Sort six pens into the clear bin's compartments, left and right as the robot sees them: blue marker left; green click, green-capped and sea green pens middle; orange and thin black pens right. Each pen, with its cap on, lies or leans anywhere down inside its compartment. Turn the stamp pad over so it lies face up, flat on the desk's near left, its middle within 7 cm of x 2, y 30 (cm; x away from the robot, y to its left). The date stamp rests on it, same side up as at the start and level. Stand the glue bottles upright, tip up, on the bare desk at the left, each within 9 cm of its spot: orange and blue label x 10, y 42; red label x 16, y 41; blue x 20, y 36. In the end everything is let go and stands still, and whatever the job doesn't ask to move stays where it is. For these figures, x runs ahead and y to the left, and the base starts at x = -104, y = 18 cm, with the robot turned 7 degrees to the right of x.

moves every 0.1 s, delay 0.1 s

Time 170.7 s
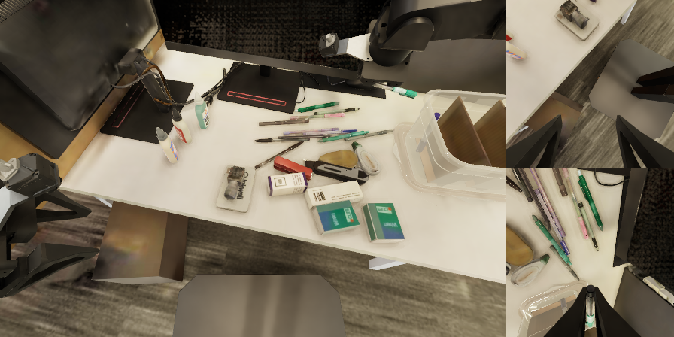C560 R561580345515591539521458589008e618508292 L449580270543587524550500413056e371540206

R531488490503500508492
R528492496502501506492
R530493497502501505492
R532493498502500506492
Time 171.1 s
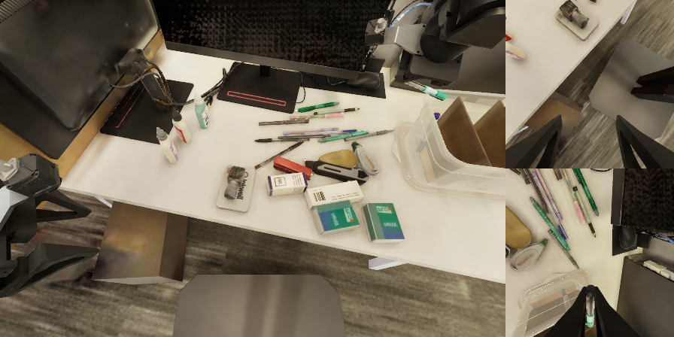C560 R572575341504590542525458587008e631507277 L449580270543587524549500413056e371540206

R535494499502502506492
R538494500502503506492
R538494500501502506492
R538494501502503505492
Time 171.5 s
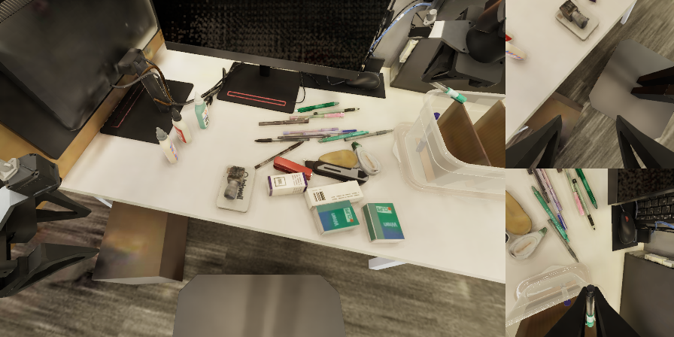C560 R583573339495590543527460587008e638507266 L449580270543587524550500413056e371540206

R539494502502504506492
R539495500501503507492
R530496503501504504492
R526499503502504506492
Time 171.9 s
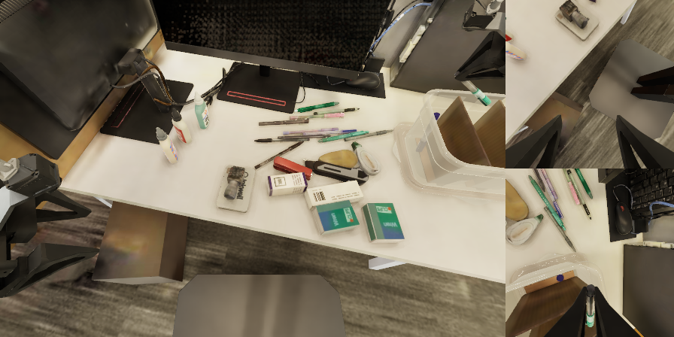C560 R598571337488589545534461586008e643508254 L449580270543587524549500413056e371540206

R520501501502500512492
R529505500501503515492
R534510501501505516492
R529515499500504516492e505512486
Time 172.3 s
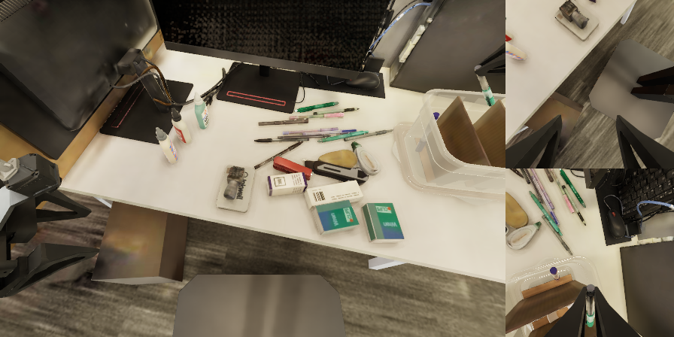C560 R602569338466581549540466585008e646510248 L449580270543587524550500413056e371540206

R528517497500504516492e504512490
R526518498500503515492
R525521499499503512492
R521528500498503508492
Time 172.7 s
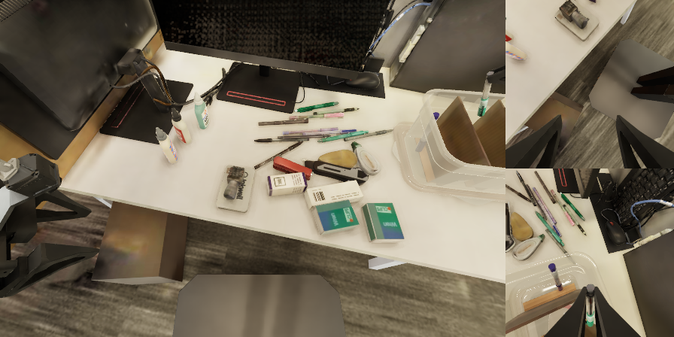C560 R608572337449570551547473584008e647513244 L449580270543587524550500413056e371540206

R517534497498503505492
R513542496497502504492
R511547495496501503492
R508537497496501501492
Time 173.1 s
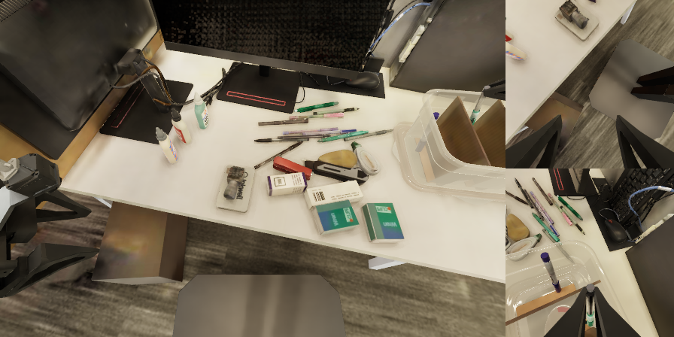C560 R613583337443563553551477583008e647515246 L449580270543587524550500413056e371540206

R504525497497500499492
R504517498
R503520497
R502522497497500499492
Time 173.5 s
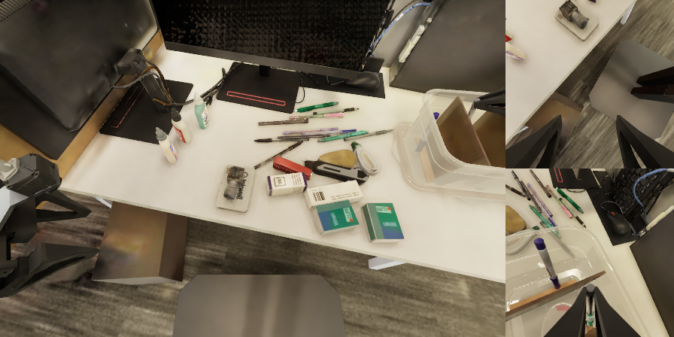C560 R614587337443563553551477583008e646516248 L449580270543587524550500413056e371540206

R501518497497500499514
R502514497497500499511
R502511497497500499509
R501511497
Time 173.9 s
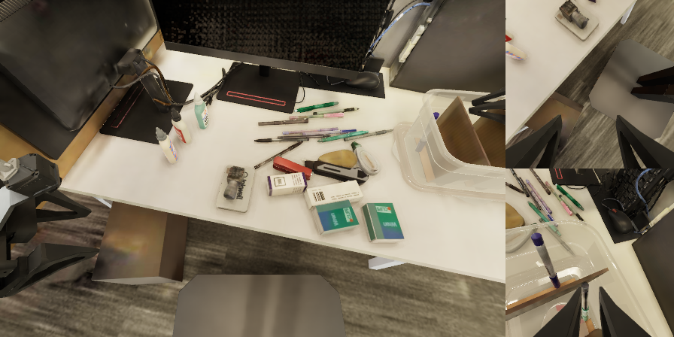C560 R614589337443563553552478583018e646517250 L449580270543587524550500413056e371540206

R501510497
R500510497
R503497495
R506483494
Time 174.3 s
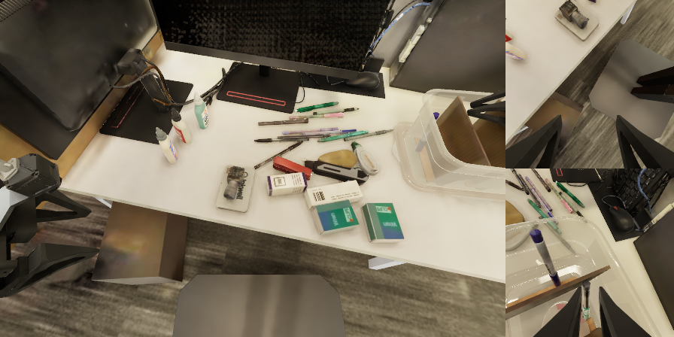C560 R614591337443565551551479583018e646517250 L449580270543587524550500413056e371540206

R506474498
R506470503504502500500
R500480502503500501500
R498488501
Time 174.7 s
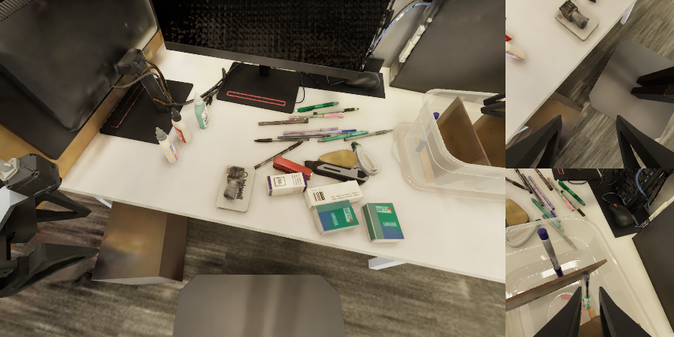C560 R616586335444566550551480584018e647516247 L449580270543587524550500413056e371540206

R499492501
R500492502
R500492502
R500492502
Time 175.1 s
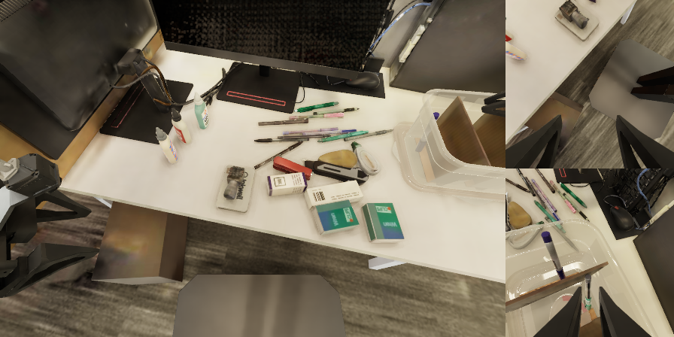C560 R616585335444566549551481584018e647516247 L449580270543587524550500413056e371540206

R500494501
R500497500
hold
hold
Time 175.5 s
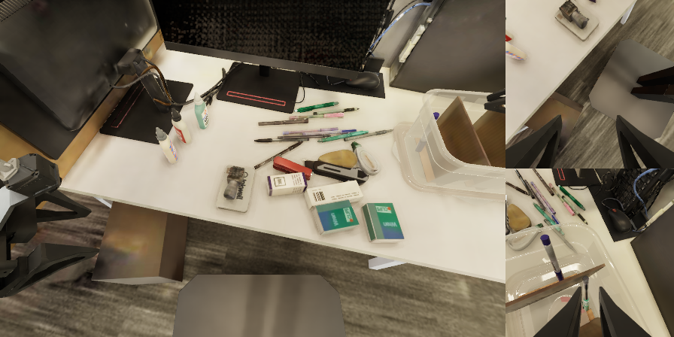C560 R616584335444565551551480583018e647515246 L449580270543587524550500413056e371540206

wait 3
R486500504501499494500
R472501508501497489500
R459498507501493491500
R456500509500493490500
R455500510500493489500
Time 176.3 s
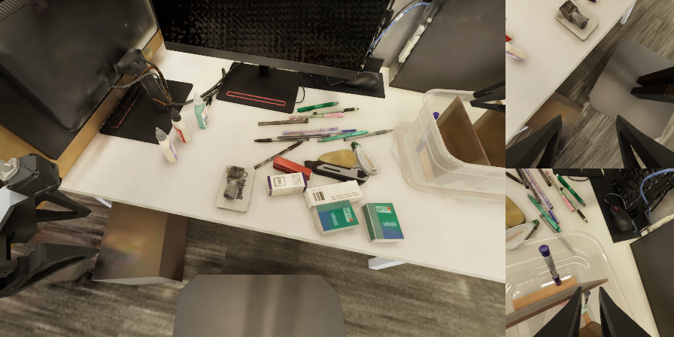C560 R608584338455574550546471584018e646515249 L449580270543587524550500413056e371540206

R455499509501492491500
R457501509501492490500
R459503509501494488500
R460502509501494489500
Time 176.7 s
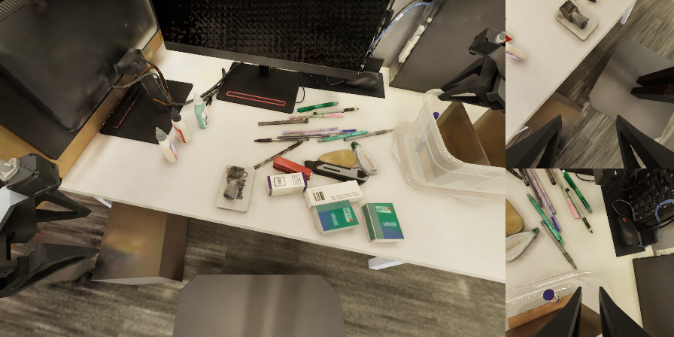C560 R594584343465580549536463586018e643515258 L449580270543587524550500413056e371540206

R459506507500492489500
R462510509500493488500e485509532
R464511507500494490500e485510530
R463516506500494490500
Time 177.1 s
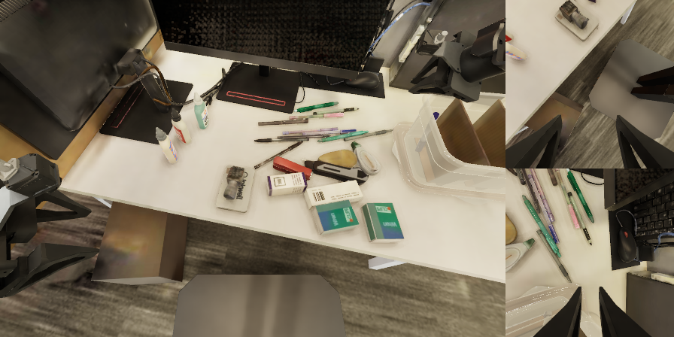C560 R582584347474584548525458587018e638515268 L449580270543587524550500413056e371540206

R466523504499494487500
R465525503498494489500
R465526502497494489500
R468526504498494487500
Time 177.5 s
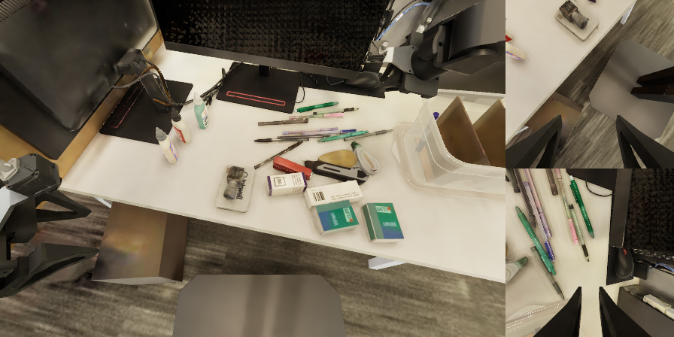C560 R568589351487587548511453588018e629518282 L449580270543587524550500413056e371540206

R469525505498494488500
R471525506498496488500
R473526508499497487500e466517531
R472526506499496488500e467518528
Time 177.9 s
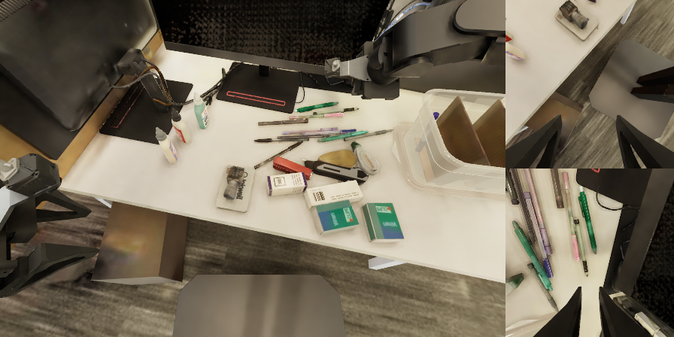C560 R558594354498588548499452588018e619520293 L449580270543587524550500413056e371540206

R469526506498496489500
R470522509499496487500
R472522509500496488500
R477526508499496490500
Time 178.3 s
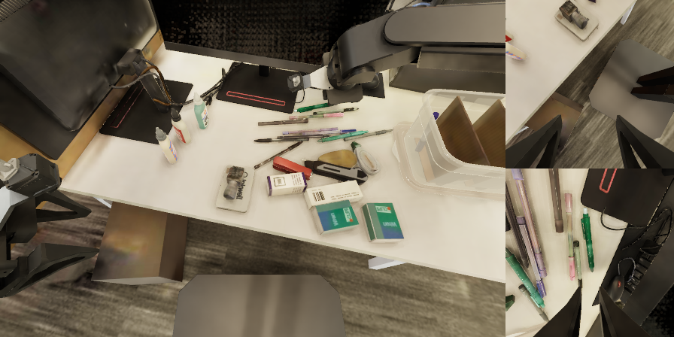C560 R544600358511586549485452587018e603524304 L449580270543587524550500413056e371540206

R485529508499498492500
R489529508499499492500
R493521502498499495500
R497519503
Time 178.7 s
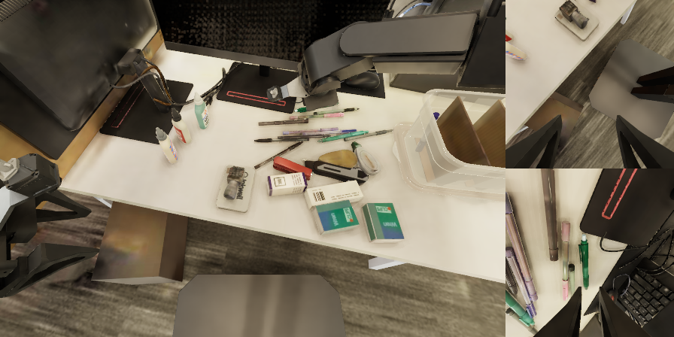C560 R538606361516586549478454586018e593527309 L449580270543587524550500413056e371540206

R500520504
R501523502
R498521500
R497518500
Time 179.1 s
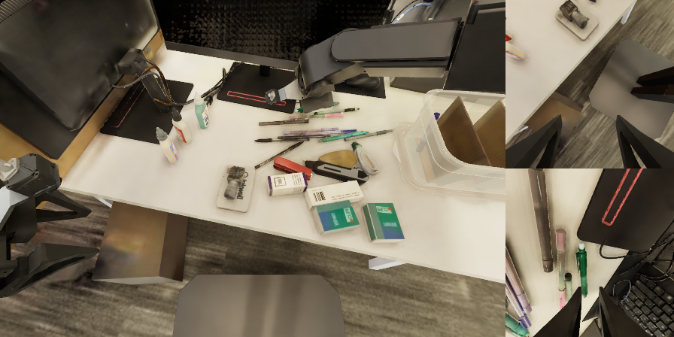C560 R539610363516585549479454586018e591529310 L449580270543587524550500413056e371540206

R499516501e494514501
R499517500e494515501
R497518499
R496513500
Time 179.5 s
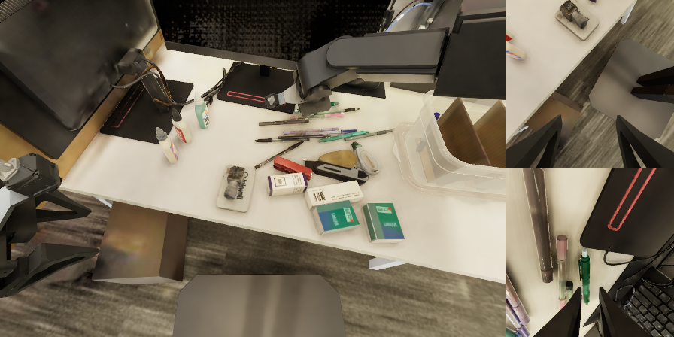C560 R539613364518585549478455587018e590531310 L449580270543587524550500413056e371540206

R497510499
R498510497
R498509497
R498509497
R498509497
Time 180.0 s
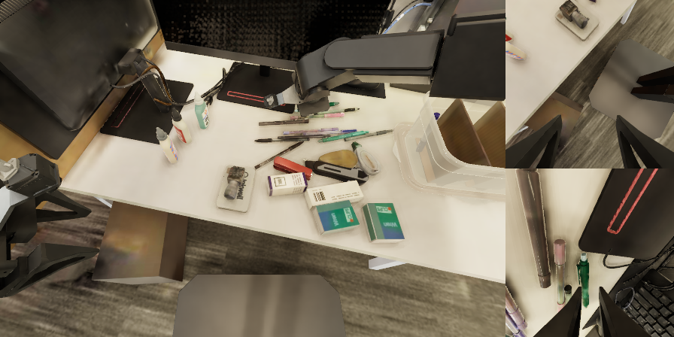C560 R539614365518585549478455587018e589532310 L449580270543587524550500413056e371540206

R498507498
R499503499
hold
hold
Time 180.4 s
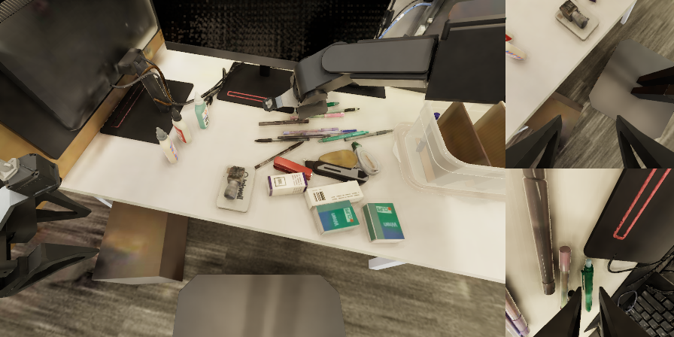C560 R538616364518586548478455587018e588533310 L449580270543587524550500413056e371540206

hold
R500504499500501499500
R500507498500502499500
R498509498
R498509500
R500508503
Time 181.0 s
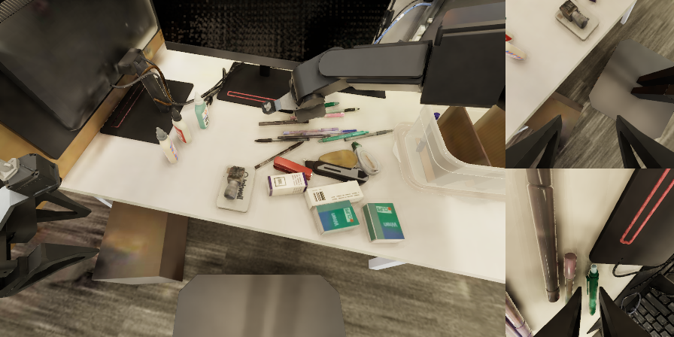C560 R538618364519586548479456587018e587535311 L449580270543587524550500413056e371540206

R500509504
R501507502
R501504500
R502504499500500500494
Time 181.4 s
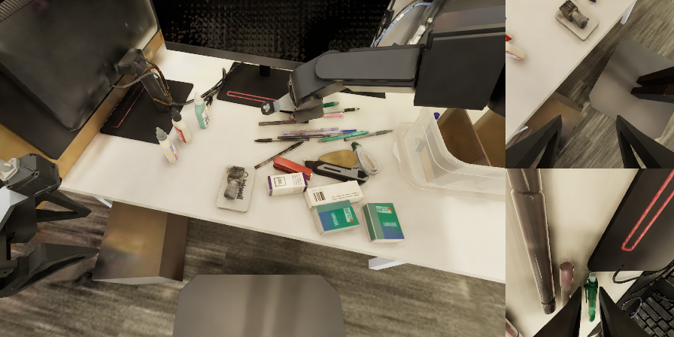C560 R537620365519586548479456587018e586536311 L449580270543587524550500413056e371540206

R502503499500501500494
R502503498
R502502499
R502502499
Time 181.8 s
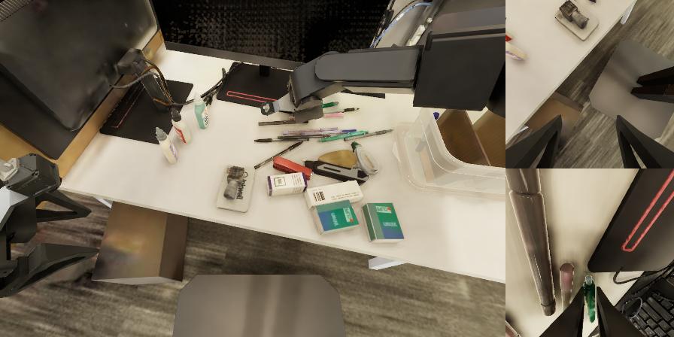C560 R537620365519585549479455587012e586536311 L449580270543587524550500413056e371540206

R502502498
R502502498
R502502498
R501502498499500500488
R500502498499500500488
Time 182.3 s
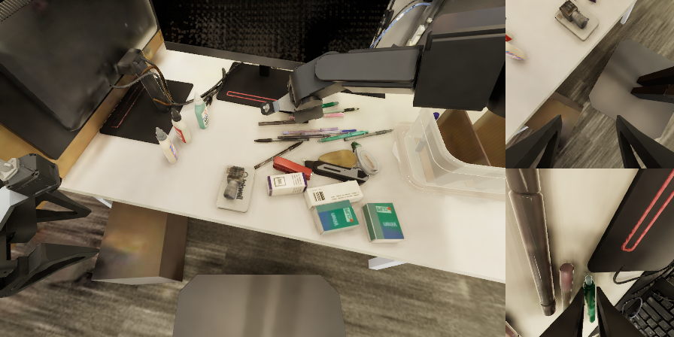C560 R537620365519585549479455587010e586536311 L449580270543587524550500413056e371540206

R500500500500500500492
R501500500500500500492
R500500500500500500492
R500496501
R499492503
R499487501
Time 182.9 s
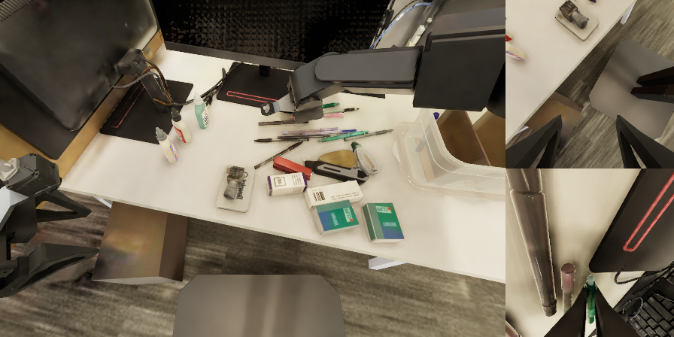C560 R538620365519585548479455587008e586536311 L449580270543587524550500413056e371540206

R500482500
R501475495
R503466494
R500470500503499501492
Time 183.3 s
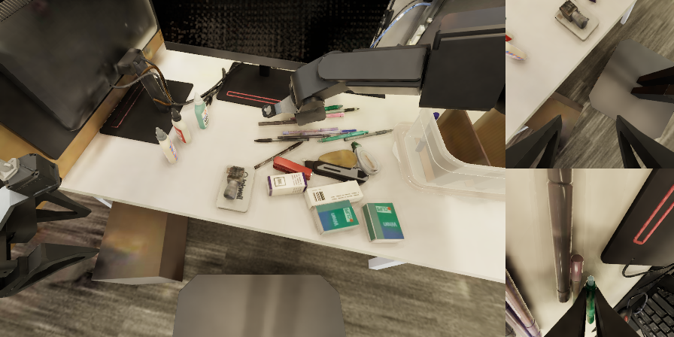C560 R539616361521586546479458588008e588535310 L449580270543587524550500413056e371540206

R497482503502498501492
R496489504
R497490504
R497489504
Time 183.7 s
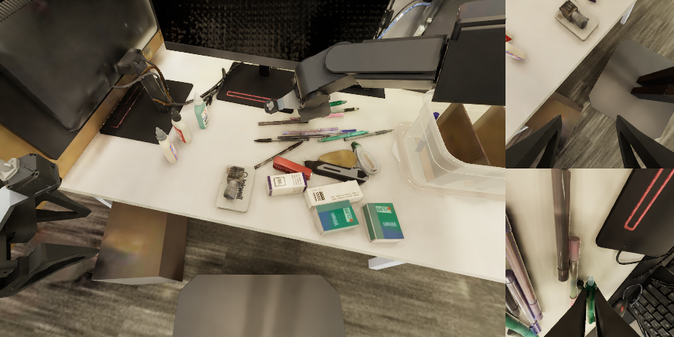C560 R540614361521586547479457588008e590533310 L449580270543587524550500413056e371540206

R497489504
R497491504
R499495503
R499498501
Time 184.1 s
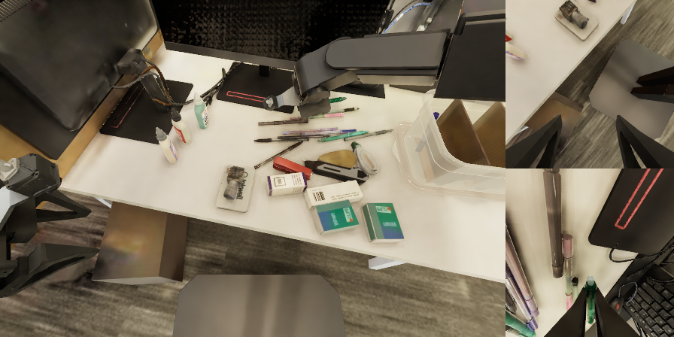C560 R539612362520585548478456587008e590532310 L449580270543587524550500413056e371540206

hold
hold
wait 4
R510485489500505503492
R520471478500509506492
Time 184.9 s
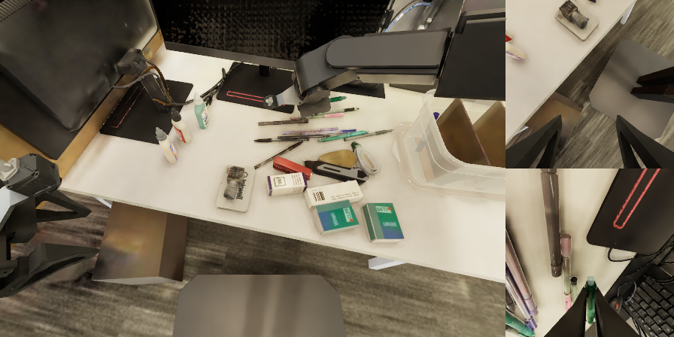C560 R539611361520586547480456588008e592531309 L449580270543587524550500413056e371540206

R528462474501509508492
R527463473501510508492
R522464470501509508492
R519465470500508508492
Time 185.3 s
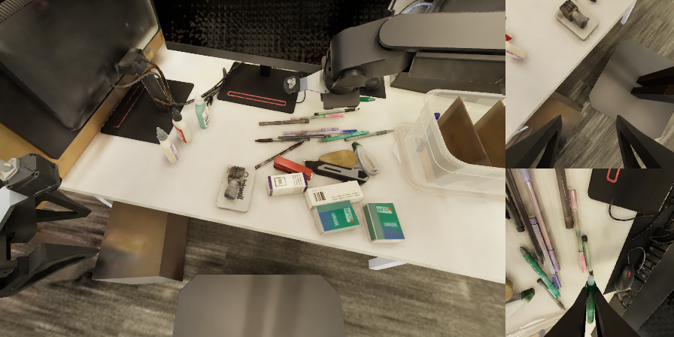C560 R549597351519588545500455589008e608526301 L449580270543587524550500413056e371540206

R522464471500508507492
R523463473501509507492e532475472
R527468475501507508492e533474467
R534473478502505506492
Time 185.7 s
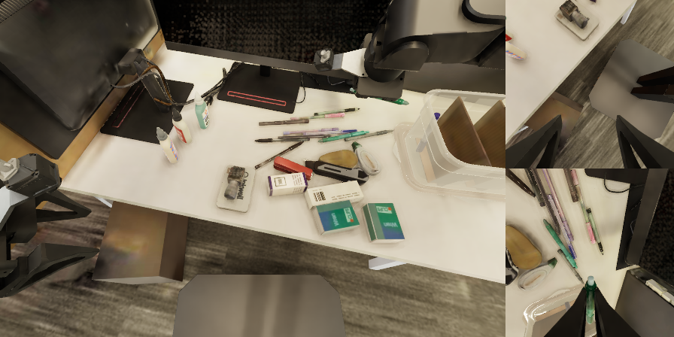C560 R558581341514589543518456588008e622519290 L449580270543587524550500413056e371540206

R539488483500504507492
R537494490501501507492
R535493496501502506492
R535494497501502506492
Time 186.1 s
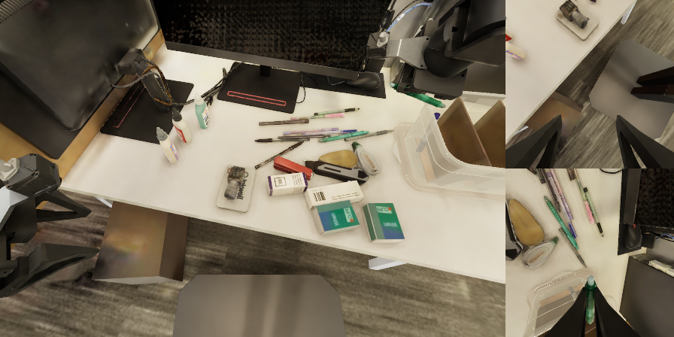C560 R572576335505590543524457587008e634514274 L449580270543587524550500413056e371540206

R538494498501502507492
R540495500501504506493
R542495500501505506493
R540495499501503507492
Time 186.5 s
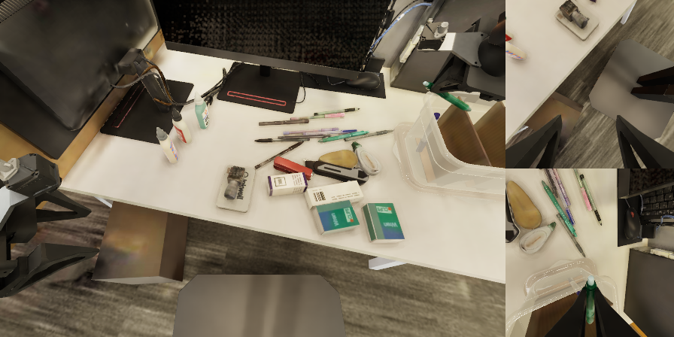C560 R585573332494590544528459587008e642513259 L449580270543587524549500413056e371540206

R542495500501504506493
R541496501501504506493
R536497501501503508493
R536501501502504512493
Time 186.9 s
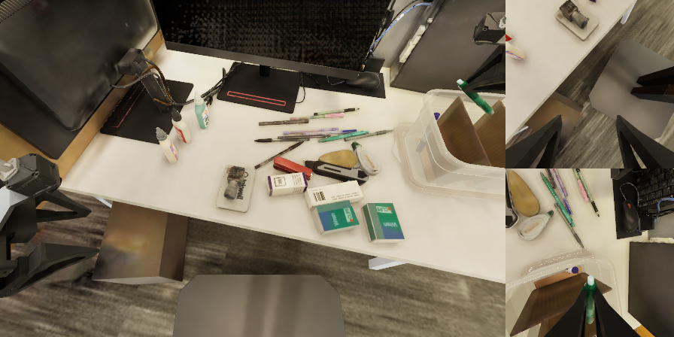C560 R597572331483588544532462587008e646513247 L449580270543587524550500413056e371540206

R535504501502505516493
R533511499500505516493
R530516498500504516493
R528519497500504516493
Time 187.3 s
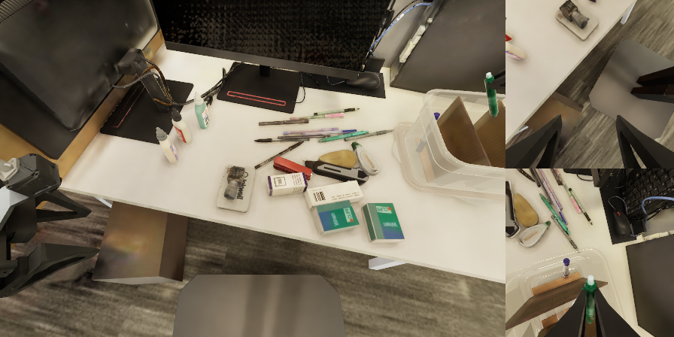C560 R603570331463579549541466585008e648513240 L449580270543587524550500413056e371540206

R530522496499504517493
R528527496498503513493
R526532496496504508493
R519538495497503506493
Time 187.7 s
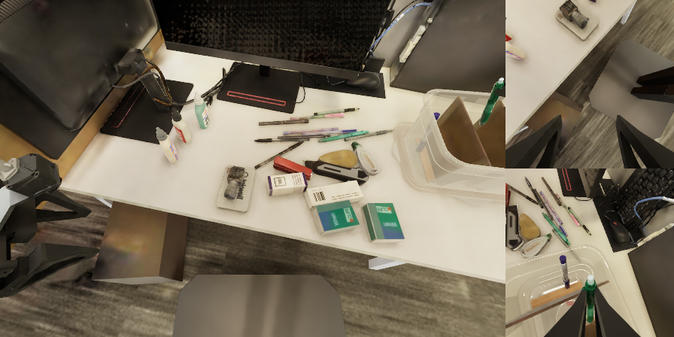C560 R611575331444565552549475584008e648515239 L449580270543587524550500413056e371540206

R516543496497502504493
R511537494495502502493
R507525497496501499493
R504518497
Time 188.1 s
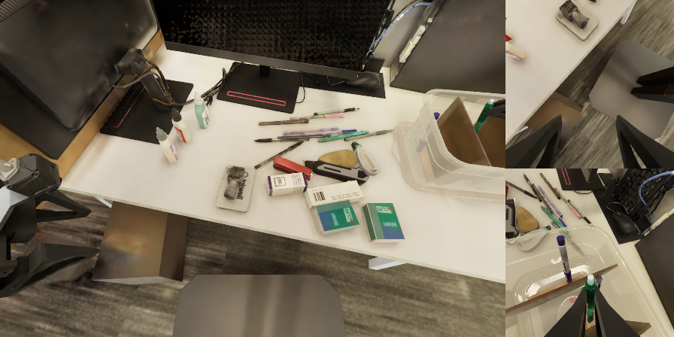C560 R614584330442563552551478583008e648516241 L449580270543587524550500413056e371540206

R504521497
R503522496497500499493
R504518496497501499514
R504514496497501499511
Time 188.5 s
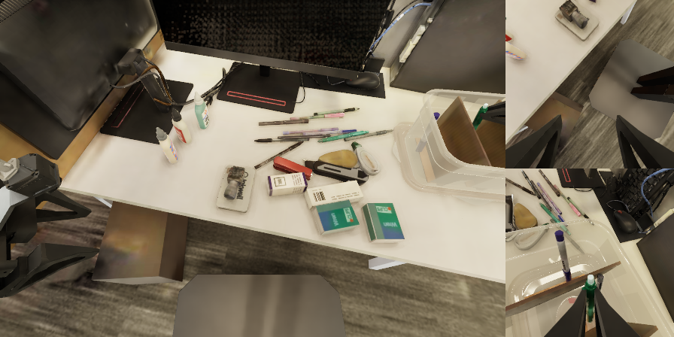C560 R614588331442563552551478583009e648517242 L449580270543587524550500413056e371540206

R503511496497500499508
R503511496
R503511497
R503511496
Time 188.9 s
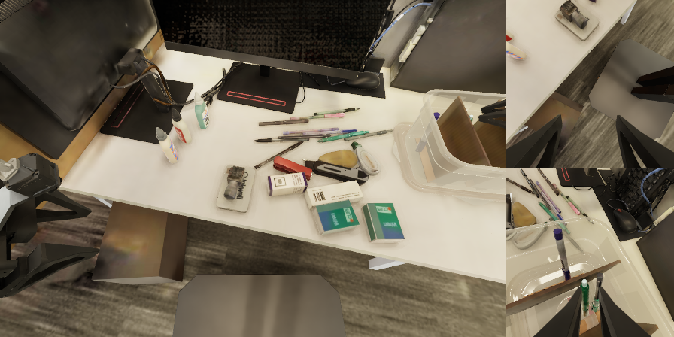C560 R615588331442563552551478583018e648517243 L449580270543587524550500413056e371540206

R505497494
R508482493
R507476498
R506475503504502501500
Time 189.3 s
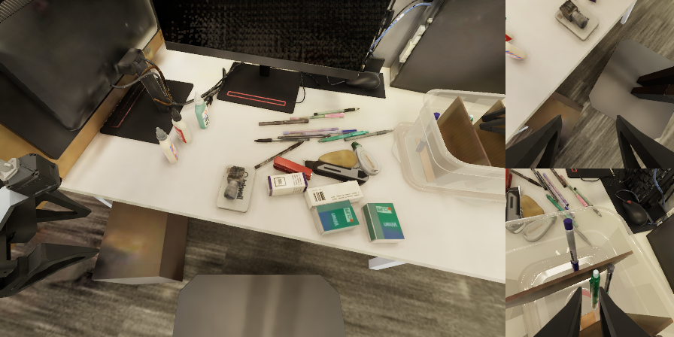C560 R617587328443566549551482584018e648517242 L449580270543587524550500413056e371540206

R501485503503501501500
R499490502
R499491501
R500491501
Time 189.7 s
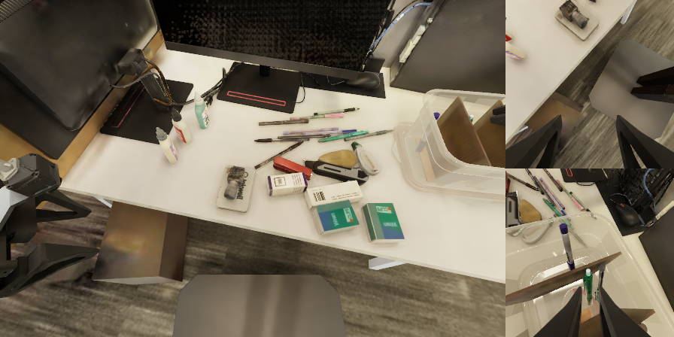C560 R617586328443566549551481584018e648516240 L449580270543587524550500413056e371540206

R500492501
R501492502
R500494501
R500497501
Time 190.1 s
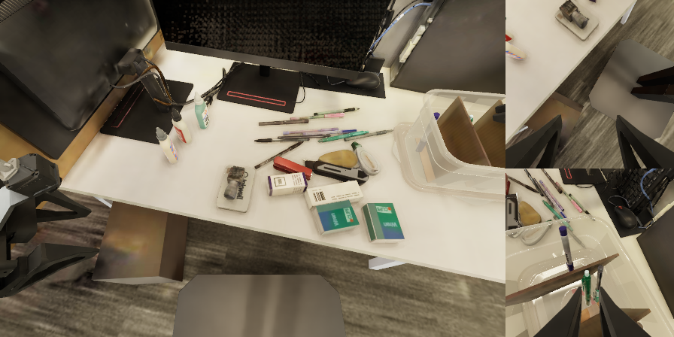C560 R617584328443565550551480584018e648516239 L449580270543587524550500413056e371540206

hold
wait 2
R485500502499497493500
R470501503499495486500
R467497503500493492500
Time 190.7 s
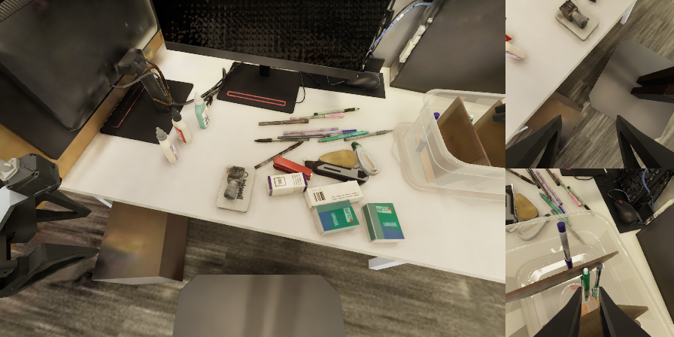C560 R615584329451572550549475584018e648515240 L449580270543587524550500413056e371540206

R461499502499491492500
R463502504499493486500
R464498502500493491500
R461498502499492491500
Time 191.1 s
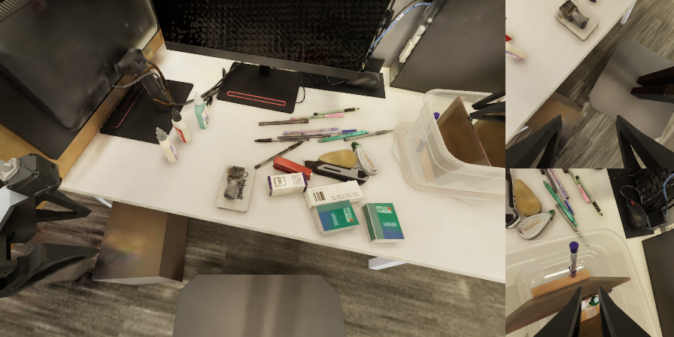C560 R605584330458579545539471587018e648515243 L449580270543587524550500413056e371540206

R465502504498493486500
R464499503499492492500
R463502502499492491500
R467505502499494485500
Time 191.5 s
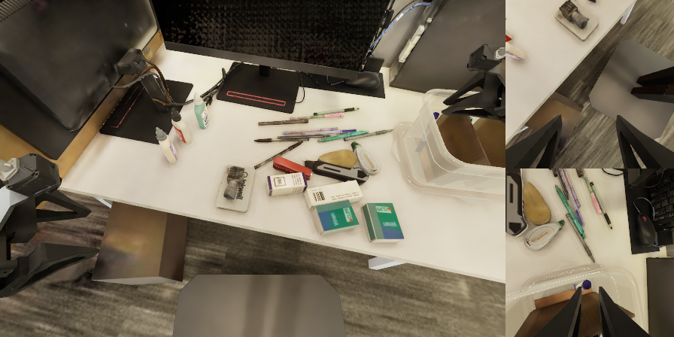C560 R593584331471586541528466590018e645516252 L449580270543587524550500413056e371540206

R467503502499492491500
R464509500498491491500e489509531
R471515502497494485500e485511536
R469514500498493491500
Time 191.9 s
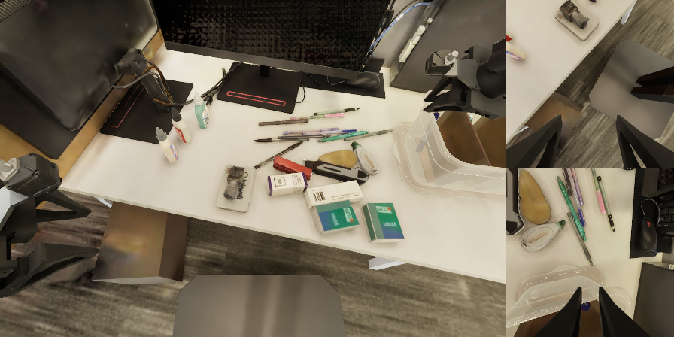C560 R585585333484591539517463592018e642516261 L449580270543587524549500413056e371540206

R467518499498492491500
R476526499497495485500
R474525497496494490500
R471526497496492490500
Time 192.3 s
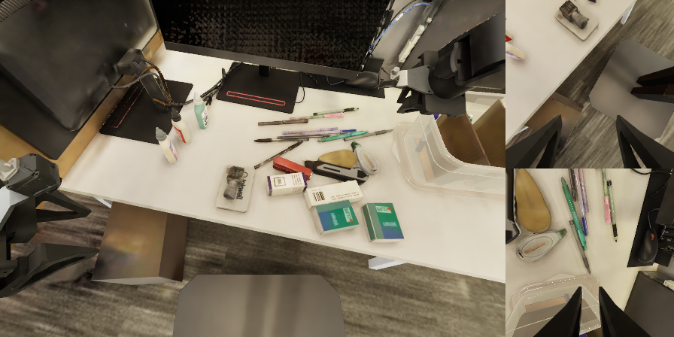C560 R574589335495592538504462593018e635519274 L449580270543587524550500413056e371540206

R478528499497494485500
R475526498496494489500
R474527499496494489500
R480528502497496485500
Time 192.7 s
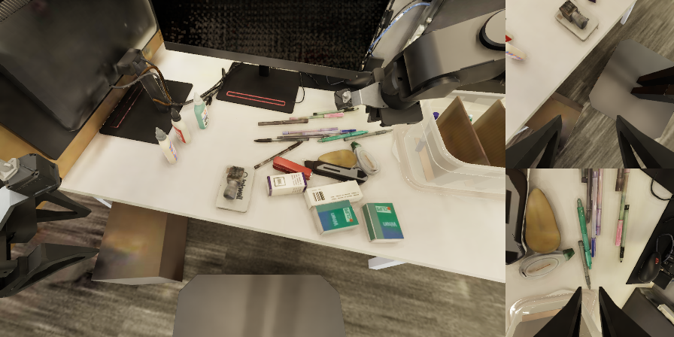C560 R564595335507593536490465593018e625522287 L449580270543587524550500413056e371540206

R478527501497496489500
R480528500497496492500
R491528503498498491500
R490530502497498491500
